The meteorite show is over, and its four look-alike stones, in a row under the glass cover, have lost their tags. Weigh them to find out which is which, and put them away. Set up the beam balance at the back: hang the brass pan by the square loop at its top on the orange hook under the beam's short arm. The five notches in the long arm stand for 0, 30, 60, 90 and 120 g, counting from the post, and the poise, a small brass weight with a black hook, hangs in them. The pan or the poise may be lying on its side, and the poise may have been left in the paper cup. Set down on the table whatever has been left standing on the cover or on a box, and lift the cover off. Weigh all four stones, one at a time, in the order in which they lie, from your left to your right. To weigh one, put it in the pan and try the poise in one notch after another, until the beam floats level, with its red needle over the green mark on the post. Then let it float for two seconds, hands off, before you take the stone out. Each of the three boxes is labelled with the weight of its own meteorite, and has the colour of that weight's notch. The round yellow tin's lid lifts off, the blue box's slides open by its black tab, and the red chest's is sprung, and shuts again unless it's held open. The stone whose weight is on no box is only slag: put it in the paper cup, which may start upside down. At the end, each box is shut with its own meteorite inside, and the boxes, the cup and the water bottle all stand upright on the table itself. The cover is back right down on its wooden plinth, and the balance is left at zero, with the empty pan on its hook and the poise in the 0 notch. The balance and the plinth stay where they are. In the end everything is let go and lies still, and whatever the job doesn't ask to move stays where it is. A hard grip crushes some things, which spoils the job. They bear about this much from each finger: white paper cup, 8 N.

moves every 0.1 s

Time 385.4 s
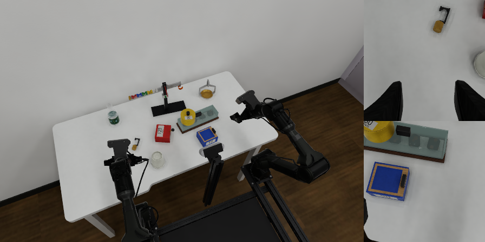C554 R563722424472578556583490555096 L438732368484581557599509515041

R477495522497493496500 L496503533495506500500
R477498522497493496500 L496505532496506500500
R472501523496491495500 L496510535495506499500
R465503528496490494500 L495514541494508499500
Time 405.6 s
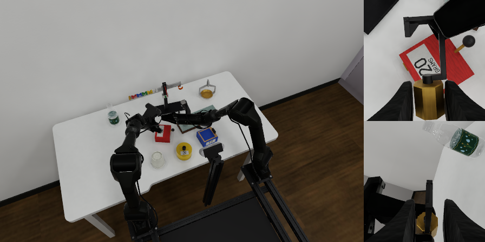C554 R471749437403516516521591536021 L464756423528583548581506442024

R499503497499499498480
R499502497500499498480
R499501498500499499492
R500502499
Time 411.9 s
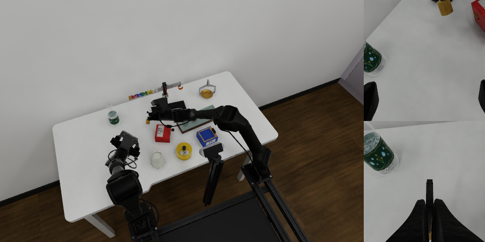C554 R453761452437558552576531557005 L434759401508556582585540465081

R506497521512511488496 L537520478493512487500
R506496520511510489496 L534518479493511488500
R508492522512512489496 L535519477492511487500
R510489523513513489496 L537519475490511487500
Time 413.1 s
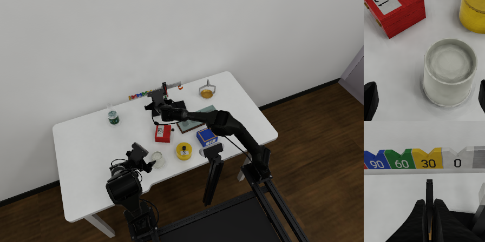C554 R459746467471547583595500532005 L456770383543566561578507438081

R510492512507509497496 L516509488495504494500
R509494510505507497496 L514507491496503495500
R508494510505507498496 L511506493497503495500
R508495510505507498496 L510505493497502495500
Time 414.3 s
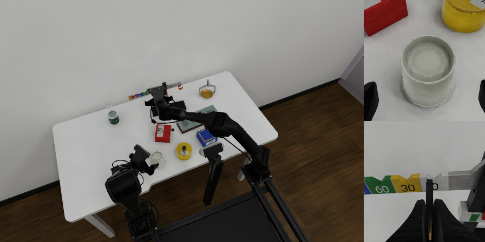C554 R462742471481542589597497522005 L459771381548566557577500436081

R505501505502503498496
R504500504502503499496
R503500503
R502500502
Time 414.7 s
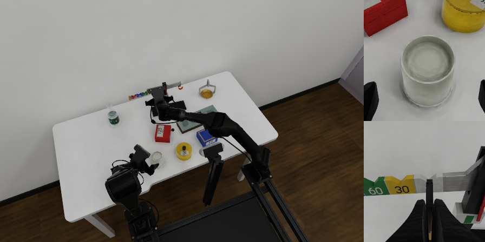C554 R463742471484541590598495520005 L459771381548566557577500436081

hold
hold
hold
R499503506503501500509 L506507508
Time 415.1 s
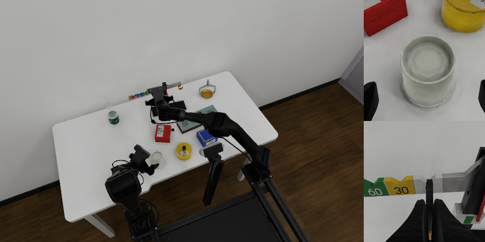C554 R463742472484540590598495520005 L460771381549566557576500435081

R497505511507502499500 L513514516
R497506515508502499500 L514518520
R498506516507502499500 L510517522500496501500
R499503511504502500500 L503511517501496501500
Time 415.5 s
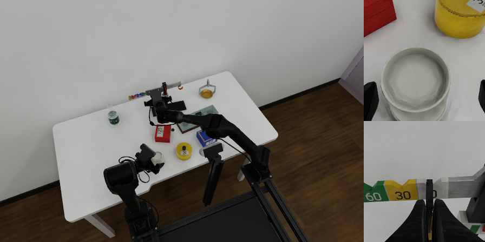C554 R461744474485534593598492519006 L466777385550566555575498434081

R499499512 L501508516501497502500
R499497514 L501508515501498502500
R498497516 L500505512
R499498517 L497502509
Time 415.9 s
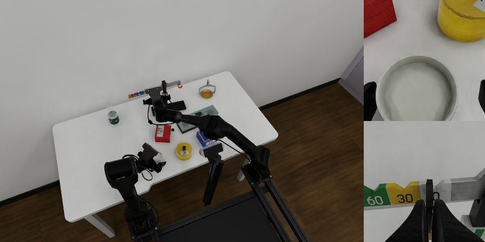C554 R460743478485532594598494517006 L468780387550566556576498435081

R501499514 L496500507
R502500510 L495500506
R503500506 L495499505
R503500505 L496499504
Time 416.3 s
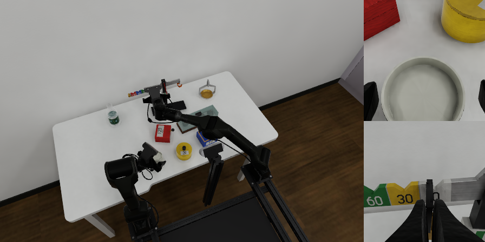C554 R460743479485532594598493518006 L467780388549567556576499435081

R503500505 L497499503
R503503505 L498499502501499500495
R503506505 L499499501500499500495
R503507505 L500500500500499500495
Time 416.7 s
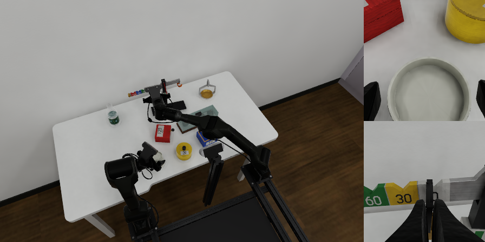C554 R460743480486532594598493517006 L466780389548567557577500436077

R503510504 L500500499500500500495
R502512503 L500500499500500500495
R501511503 L501500499500500500495
R501509502 L501500499500500500495
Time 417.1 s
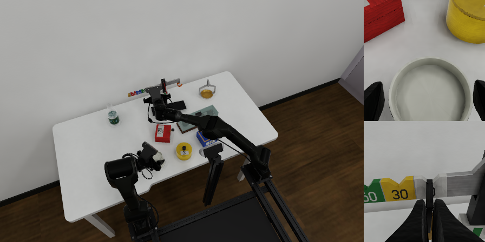C554 R460745480487532594598493516006 L466780389548567557577500436070

R501508502 L501500499500500500495
R501508502 L501500499500501500495
R501506502 L501500499500501500495
R500505502 L501500499500500500495
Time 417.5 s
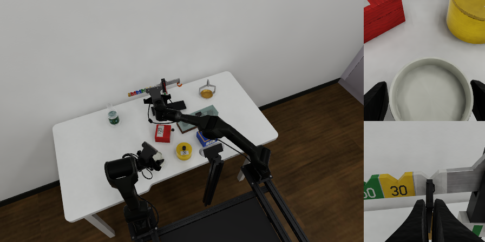C554 R461746480487532594598493517006 L466780389548567557577500436063

R500504502 L501500499500500500495
R500502501 L501500499500501500495
R500502501
hold
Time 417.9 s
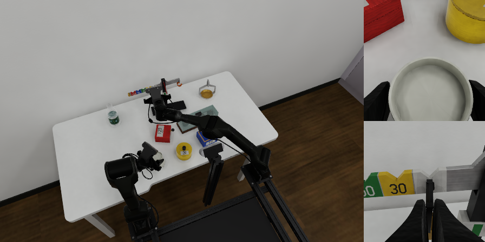C554 R461746481486532594598493517006 L466780389548567557577500436059

hold
hold
hold
hold
hold
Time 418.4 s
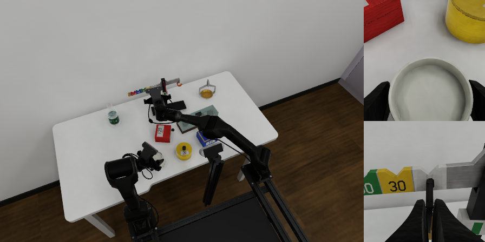C554 R461747481487533594598493517006 L467780389548567557577500436059

R500499500500500500520 L500493500
R500499500500500500520 L500485500
R499499499500499500511 L499482500
R499499498 L497481502
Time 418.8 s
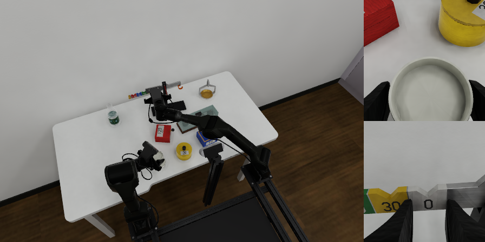C554 R461747481487533594598493516024 L467776388549567556575499434059

R499500498 L497487504
L496493504
R503494485 L496497505
R507489472 L496497505
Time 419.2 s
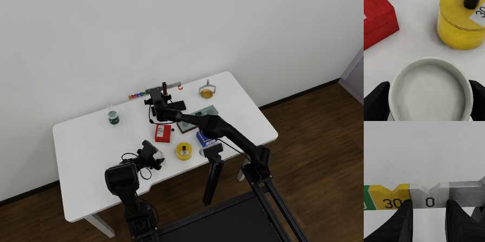C554 R462747480486533593598491518024 L467774387550567556575499434059

R522491476495502496530 L496497505
R532494484489502491530 L496497505
R528497492490502492517 L497498504
R532505497488502490500 L498499503
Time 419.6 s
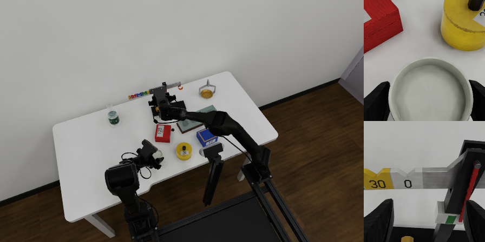C554 R469745475488541590597487519054 L467774388549567556576500435059

R538511502486503489500 L499499501
R537512502487503489500
R539512501485502490500
R542512499484502490500
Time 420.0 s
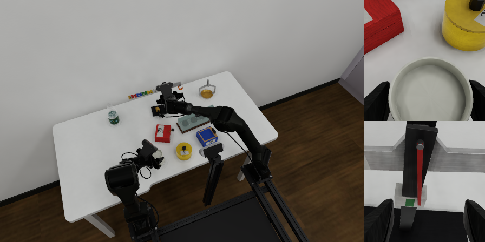C554 R481749477496555584596479518054 L467774389548567557576500435059

R537511497485501491500
R538512494483500491500
R540513492482499492500
R536512491483499493500
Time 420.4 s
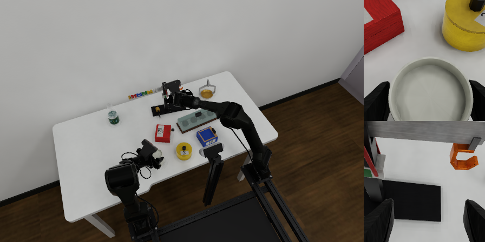C554 R493752477501569573594475522054 L467773389548567557576500435059

R536512488482498494500
R538513485481498495500
R532511485483497496500
R532512482482496497500
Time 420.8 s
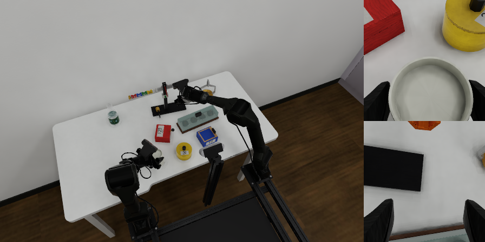C554 R505756474504581559593475528054 L467773389548567557576500435059

R533512479480495498500
R527510480483496499500
R524510479483496501500
R521510479485496501500
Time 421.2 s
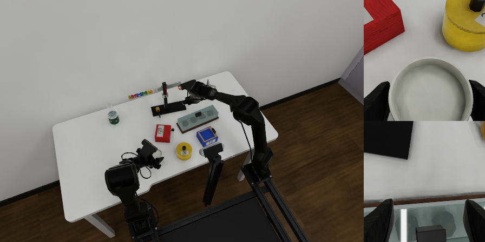C554 R515759470503590544591480535054 L467773389548567557576500435059

R518509478485495502500
R514508480487496502500
R509505485491497502500
R506505487493498501500
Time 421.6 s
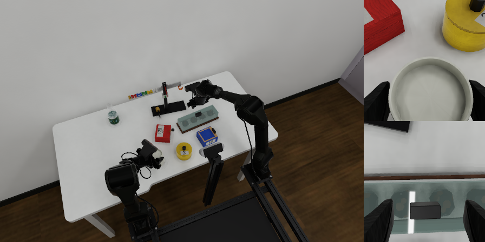C554 R519762465499594533590486540054 L467773389548567557576500435059

R505505487494498501500
R504506487494498501500
R504506488494498502500
R504505489494498502500
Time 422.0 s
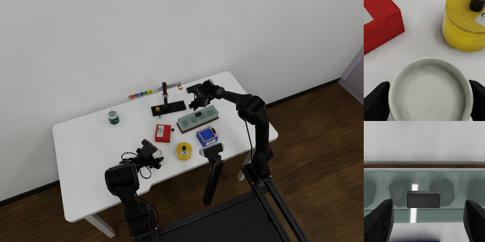C554 R522764463499596528590489543054 L467773389548567557576500435059

R503505490495498502500
R502504491496499502500
R499502492497499502500
R498500494
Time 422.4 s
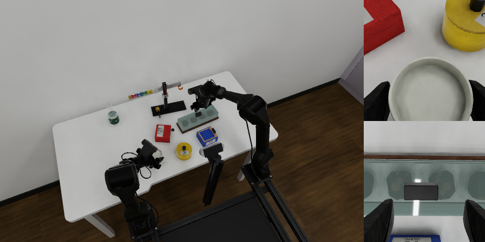C554 R523765461498597525589491544054 L467773389548567557576500435059

R497499495
R497499496
R497499496
R497499496
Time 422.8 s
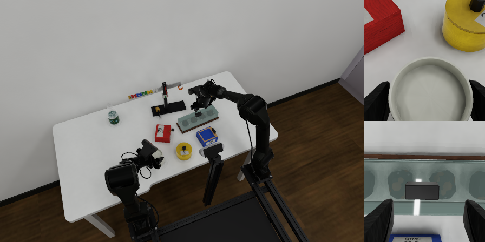C554 R523765461497597525589491544054 L467773389548567557576500435059

R497500496
R498500497
hold
hold
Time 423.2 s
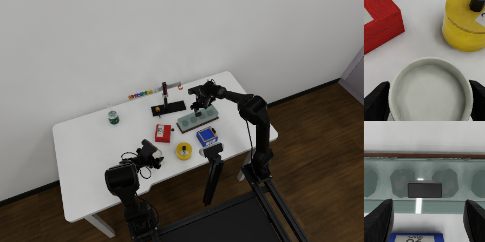C554 R523765460497597524590492544054 L467773389548567557576500435059

hold
R499511501
R498520502
R497523502
R497525502
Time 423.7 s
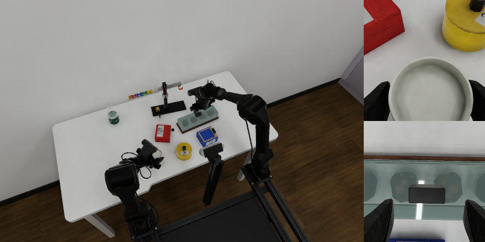C554 R522769461495597525589493544054 L467773389548567557576500435059

R498524502
R499522502
R499519502498500498500
R500515502
